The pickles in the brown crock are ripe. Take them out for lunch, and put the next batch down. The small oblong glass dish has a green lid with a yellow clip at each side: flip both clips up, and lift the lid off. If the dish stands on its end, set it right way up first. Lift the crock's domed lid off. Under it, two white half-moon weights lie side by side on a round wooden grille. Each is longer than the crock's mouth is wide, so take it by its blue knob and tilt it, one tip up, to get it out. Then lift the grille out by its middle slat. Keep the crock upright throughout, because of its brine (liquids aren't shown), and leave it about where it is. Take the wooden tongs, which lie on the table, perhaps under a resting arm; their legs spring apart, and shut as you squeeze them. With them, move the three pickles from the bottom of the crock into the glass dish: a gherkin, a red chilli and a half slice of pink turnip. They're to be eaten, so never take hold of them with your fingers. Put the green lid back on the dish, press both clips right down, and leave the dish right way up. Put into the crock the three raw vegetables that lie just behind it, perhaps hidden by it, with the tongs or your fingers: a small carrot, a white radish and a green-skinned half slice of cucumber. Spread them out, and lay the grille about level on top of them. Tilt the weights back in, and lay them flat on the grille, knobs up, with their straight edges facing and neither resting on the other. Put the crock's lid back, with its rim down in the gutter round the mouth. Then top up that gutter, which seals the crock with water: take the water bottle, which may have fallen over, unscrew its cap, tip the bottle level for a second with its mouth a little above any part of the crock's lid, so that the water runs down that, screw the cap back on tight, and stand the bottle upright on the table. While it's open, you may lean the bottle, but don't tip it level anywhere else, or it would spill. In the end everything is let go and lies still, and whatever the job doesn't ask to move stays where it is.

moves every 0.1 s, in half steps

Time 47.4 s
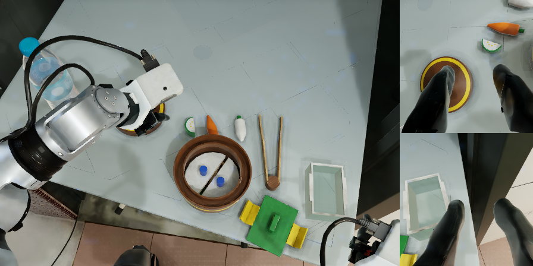C565 R571644282542547578588500453025e558619201 L483637331537580548547529416035e438601280

L523496471498538520500
L523498471498538520500
L523498473498538520500
L521498475498538520500
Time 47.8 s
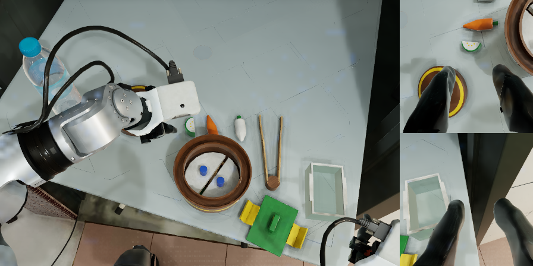C565 R571644282542547578588500453025e558619201 L488636325537585537520532407035e440596281

L523500475500538520494
L525502473500540520494
L527500473498540520500
L527500475498538520500
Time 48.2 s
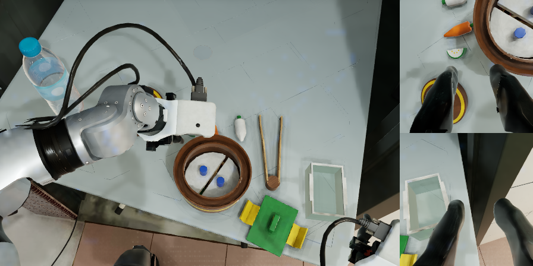C565 R571644282542547578588500453025e558619201 L493637319534590527491532406029e443591282

L527502475498538520500
L524502477500536520500
L524502477500538518500
L524504477500538518500
